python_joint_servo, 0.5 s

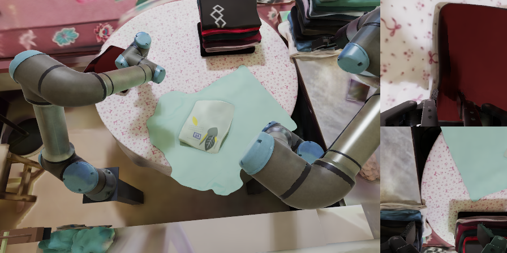R joints 44 -127 111 -95 -71 -42, 371 -529 412, 46 0 -89, 1 100 0, 88. L joints 53 -61 99 -127 -68 -6, 625 286 50, 21 33 -92, 47 79 39, 30. Camera -195 29 1082, 39 -2 -92, -9 -100 -2
right.servo_j([0.763, -2.210, 1.941, -1.660, -1.241, -0.729])
right.gripper.move(0.088)
left.servo_j([0.928, -1.061, 1.730, -2.211, -1.183, -0.100])
left.gripper.move(0.030)

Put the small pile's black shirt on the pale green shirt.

left.servo_j([0.930, -1.054, 1.733, -2.221, -1.183, -0.098])
